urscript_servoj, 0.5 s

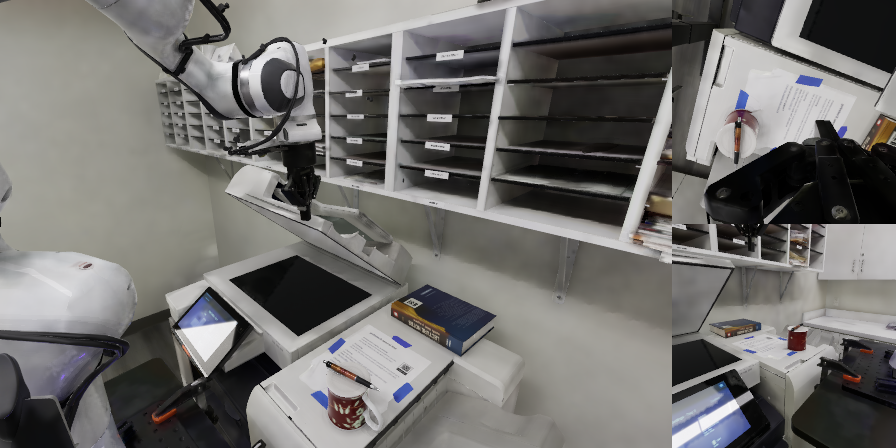R joints 38 -13 -27 -128 -11 118 91, 494 69 385, 4 -4 -100, 97 24 3, 0. Camera 11 -460 616, 70 63 -34, 67 -74 -1
servoj([0.6598, -0.2328, -0.4678, -2.2330, -0.1927, 2.0646, 1.5912])
rq_move(255)

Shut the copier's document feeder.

servoj([0.6948, 0.0202, -0.4736, -1.9215, -0.0108, 1.9495, 1.4887])
